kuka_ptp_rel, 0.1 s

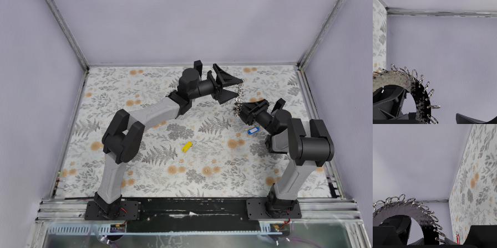R joints -4 105 27 75 -42 90, 380 -190 155, 79 61 -3, -3 0 -100, 29. L joints -40 122 93 27 31 -89, 379 -174 277, 33 -94 -3, 2 -2 100, 74. Camera -171 6 974, 50 1 -87, -1 -100 -2

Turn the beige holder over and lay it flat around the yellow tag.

R: PTP_REL {A1 0.56, A2 -0.21, A3 -0.08, A4 -0.15, A5 0.19, A6 0.01}
R: GRIP(0.0)
